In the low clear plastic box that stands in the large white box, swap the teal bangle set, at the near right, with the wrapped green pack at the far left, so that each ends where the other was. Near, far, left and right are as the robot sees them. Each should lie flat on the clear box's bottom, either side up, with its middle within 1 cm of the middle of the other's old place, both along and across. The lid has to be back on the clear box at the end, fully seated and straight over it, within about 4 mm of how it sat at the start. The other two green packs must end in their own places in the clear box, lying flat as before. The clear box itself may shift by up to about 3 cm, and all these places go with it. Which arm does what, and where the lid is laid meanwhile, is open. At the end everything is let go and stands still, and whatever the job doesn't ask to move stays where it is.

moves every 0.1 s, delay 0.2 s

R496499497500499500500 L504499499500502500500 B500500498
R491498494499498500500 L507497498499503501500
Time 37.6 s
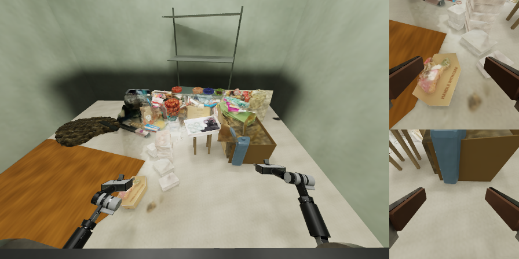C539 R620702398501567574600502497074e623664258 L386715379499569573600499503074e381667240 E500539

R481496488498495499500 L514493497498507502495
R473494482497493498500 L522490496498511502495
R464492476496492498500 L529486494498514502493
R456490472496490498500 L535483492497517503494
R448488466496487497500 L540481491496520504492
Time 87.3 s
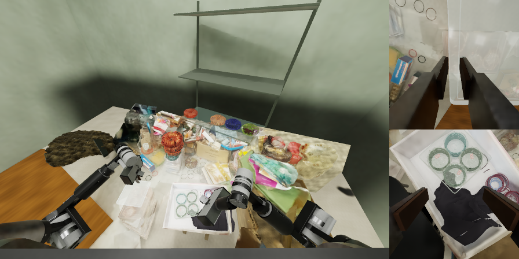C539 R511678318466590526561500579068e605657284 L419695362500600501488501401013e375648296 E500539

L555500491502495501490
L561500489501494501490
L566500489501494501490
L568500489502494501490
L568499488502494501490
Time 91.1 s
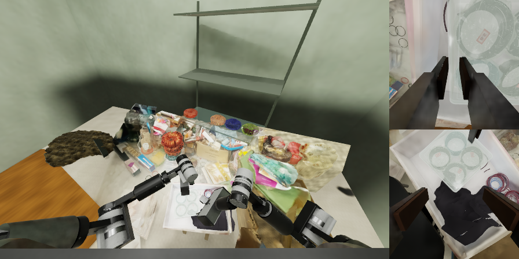C539 R511678318466590526561500579068e605657284 L488703351501600500511500401017e422642301 E500539

hold
hold
hold
L500494500
L500488500
L497476500500500497504
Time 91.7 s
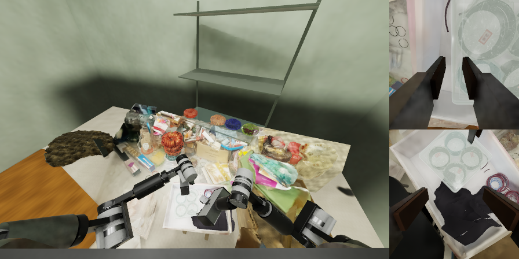C539 R511678318466590526561500579068e605657284 L488702352500600500511500401020e420642302 E500539

L494466499500500495500
L486462498502500488519
L478460497503500482518
L473467495502500480524e448518490
L473473495502500479520e446517485
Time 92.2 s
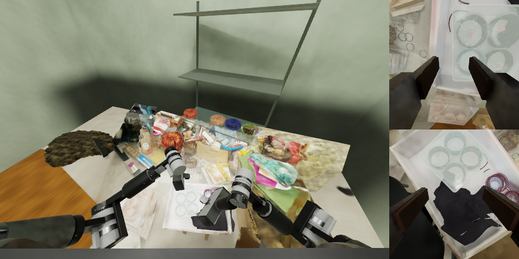C539 R511678318466590526561500579068e605657284 L483685351515599502511500401038e412645301 E500539

L477485497502500485514
L485496497501500490509
L493499498500500496500
L498500499
L500500500
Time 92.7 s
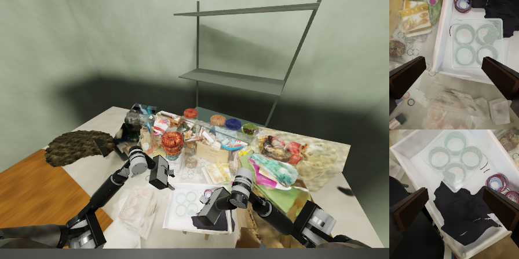C539 R511678318466590526561500579068e605657284 L473676349542591504511500401069e392652294 E500539

hold
hold
hold
hold
hold
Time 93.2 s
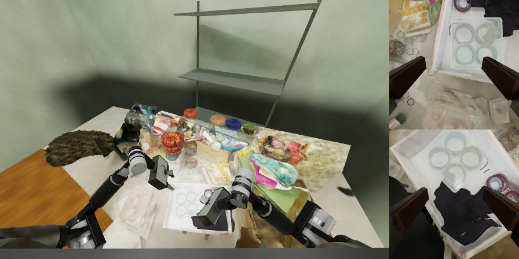C539 R511678318466590526561500579068e605657284 L472675349542591504511500401069e392652294 E500539

hold
hold
hold
hold
hold
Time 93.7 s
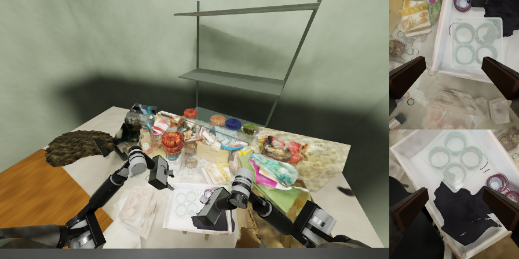C539 R511678318466590526561500579068e605657284 L472676349542591504511500401069e392652294 E500539

hold
hold
hold
hold
hold
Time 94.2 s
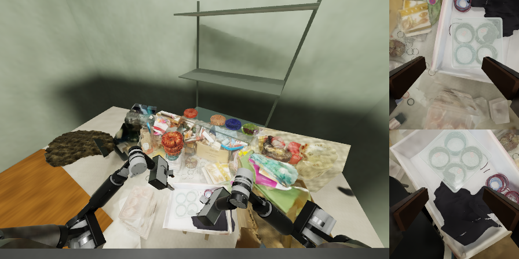C539 R511678318466590526561500579068e605657284 L472676349542591504511500401069e392652294 E500539

done
